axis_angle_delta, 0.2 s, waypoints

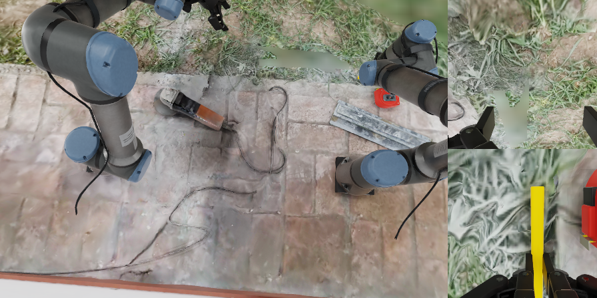R 402 -534 35, 0 0 -100, -100 0 0, 12. L 530 58 153, 0 -50 -87, 100 0 0, 87. Camera -171 22 1122, 21 1 -98, 8 -100 1

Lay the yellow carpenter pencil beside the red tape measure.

right position: 0.0 0.0 -0.5; rotation: -0.67 0.74 0.04 0.1; gripper: 0.0
left position: 0.0 0.0 0.0; rotation: 0.99 0.13 -0.08 0.1; gripper: 8.8
